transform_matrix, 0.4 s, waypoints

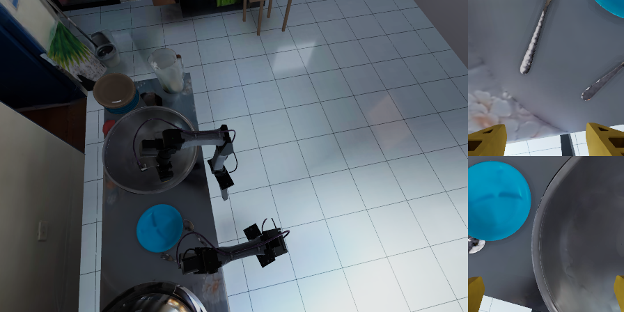R 275 -277 325, 49 0 -87, 0 -100 0, 93. L 296 152 161, 32 -11 -94, -45 -89 -4, 53. Camera 125 181 1302, -18 -34 -93, -88 47 0
right matrix: 0.874 -0.002 0.485 0.275 -0.001 -1.000 -0.004 -0.277 0.485 0.003 -0.874 0.325; gripper: 0.093
left matrix: 0.834 -0.446 0.324 0.296 -0.433 -0.894 -0.115 0.152 0.341 -0.045 -0.939 0.161; gripper: 0.053

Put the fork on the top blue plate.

left matrix: 0.730 -0.606 0.316 0.330 -0.601 -0.789 -0.128 0.123 0.327 -0.097 -0.940 0.118; gripper: 0.039
